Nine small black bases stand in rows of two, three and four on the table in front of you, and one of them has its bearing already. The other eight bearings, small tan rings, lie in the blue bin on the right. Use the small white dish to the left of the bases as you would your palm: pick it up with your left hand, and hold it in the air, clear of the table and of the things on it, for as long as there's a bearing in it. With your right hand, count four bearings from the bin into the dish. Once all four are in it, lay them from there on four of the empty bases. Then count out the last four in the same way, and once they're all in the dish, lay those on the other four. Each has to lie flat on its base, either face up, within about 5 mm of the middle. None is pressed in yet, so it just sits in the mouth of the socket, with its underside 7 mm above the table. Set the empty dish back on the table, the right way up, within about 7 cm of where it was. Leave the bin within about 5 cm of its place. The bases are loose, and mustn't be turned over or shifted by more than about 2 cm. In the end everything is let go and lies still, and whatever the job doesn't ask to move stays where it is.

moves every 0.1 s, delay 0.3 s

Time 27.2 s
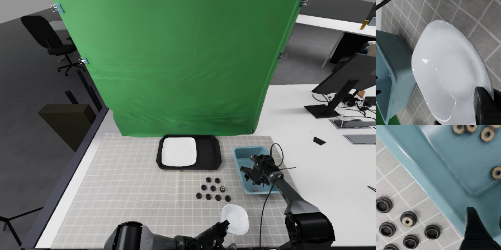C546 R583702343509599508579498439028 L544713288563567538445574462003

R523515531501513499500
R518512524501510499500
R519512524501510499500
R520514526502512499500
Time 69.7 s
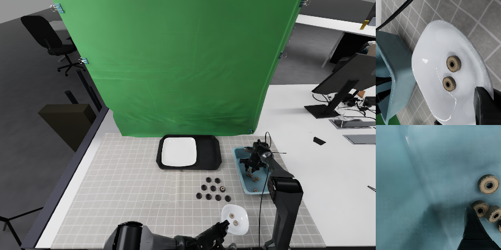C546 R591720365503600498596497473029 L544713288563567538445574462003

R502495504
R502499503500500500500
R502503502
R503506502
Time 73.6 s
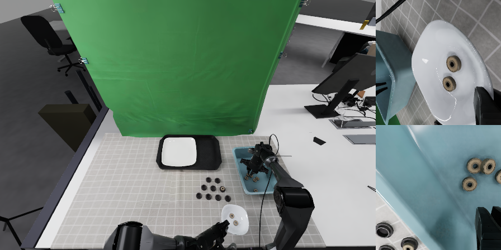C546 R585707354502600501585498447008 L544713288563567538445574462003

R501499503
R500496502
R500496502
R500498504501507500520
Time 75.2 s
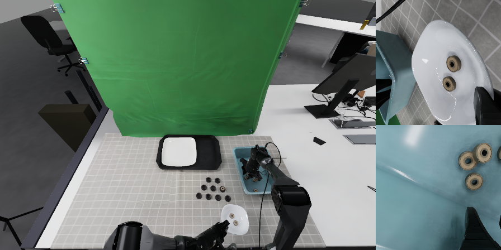C546 R584716354502600496542496409028 L544713288563567538445574462003

R500499506502508499500
R501500506502502499500
R503503506
R504505505
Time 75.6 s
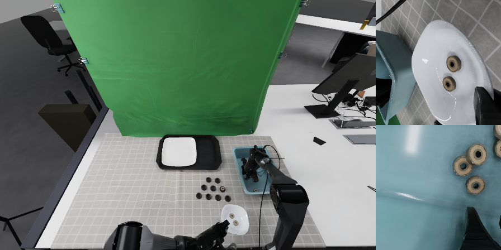C546 R584718355502600495524495403028 L544713288563567538445574462003

R504507504
R503507503
R503504503
R503501503
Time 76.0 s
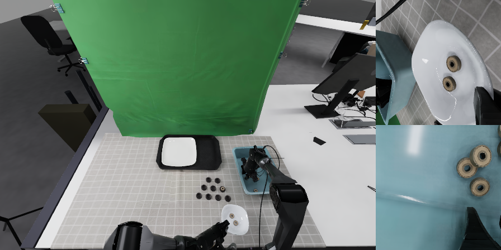C546 R584720356502600497523496403028 L544713288563567538445574462003

R503499502
R503499502
R503499502
R503499502
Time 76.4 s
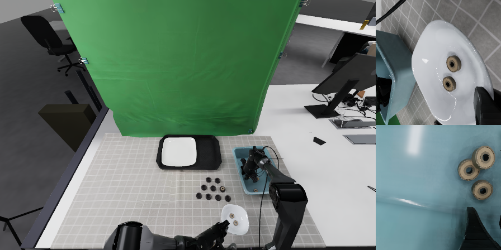C546 R584721356502600496523496403028 L544713288563567538445574462003

R503499502
R502499502
R501499502
R500499502
R500499502
R500499502
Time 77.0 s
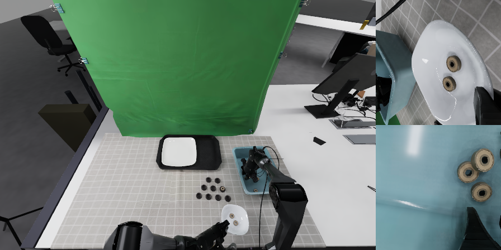C546 R585721356503600496524496403028 L544713288563567538445574462003

R500499502
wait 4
R505506500500495500500
R510513500499490500500
R509517500499491500500
R505518499499495500500
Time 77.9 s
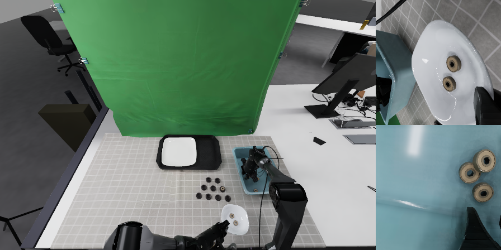C546 R585721356503600497525496403028 L544713288563567538445574462003

R501515497
R499513495
R499509495
R499506495
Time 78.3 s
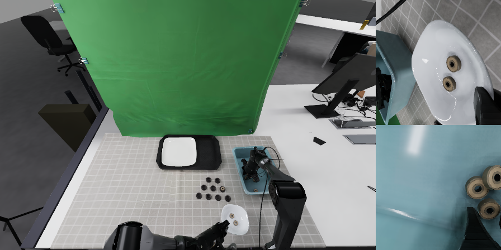C546 R587726358503600498532497405028 L544713288563567538445574462003

R499505495
R499505495
R499505495498500500481
R499505495498500500481
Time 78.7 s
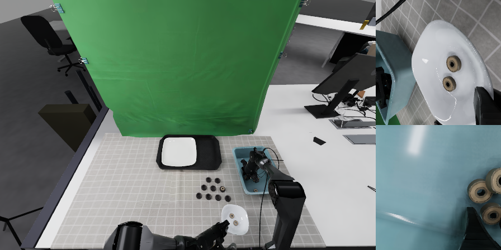C546 R587726358503600498532497405028 L544713288563567538445574462003

R499505496499500501490
R499505496
R499505495
R499504496
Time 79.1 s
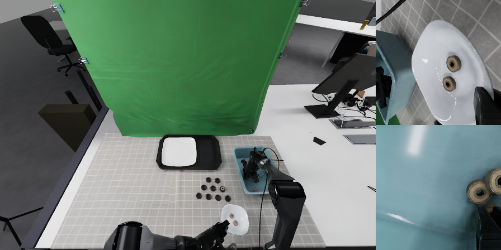C546 R588726358503600498532497405008 L544713288563567538445574462003

R499504496
R500497496
R500490496
R498477494
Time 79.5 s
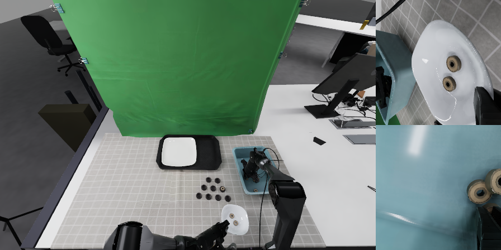C546 R588726358503600499533498406008 L544713288563567538445574462003

R497465493498499501500
R494450490
R491440490502498501500
R484435484507498501500
R479435477511498502500
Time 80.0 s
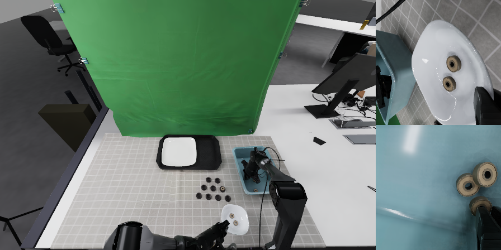C546 R587721354503600494533493406008 L544713288563567538445574462003

R474448471509498502500
R473464465506499502500
R474475465503499502500
R474483464
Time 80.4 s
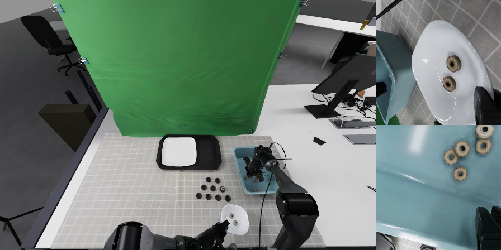C546 R583703348502600503536502407008 L544713288563567538445574462003

R473487464500500502500
R474491463499500503500
R474494463499500502500
R474497462498500502500
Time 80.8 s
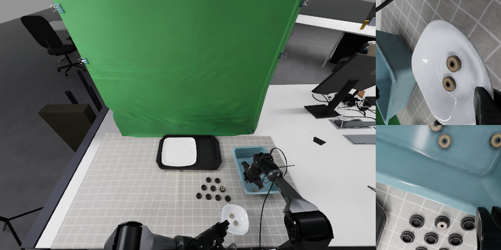C546 R575699337501600504537503407008 L544713288563567538445574462003

R474498463498500502500
R474499464498500501500
R474500464498500501500
R474501465498500501500
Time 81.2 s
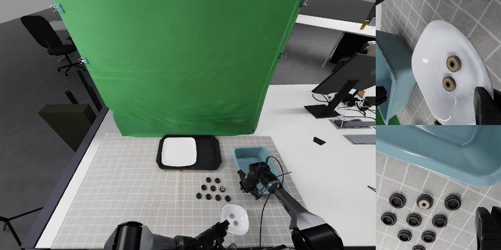C546 R568700324500600500538500408008 L544713288563567538445574462003

R475502465498500501500
R475502465
R476502467
R482499478501501502500
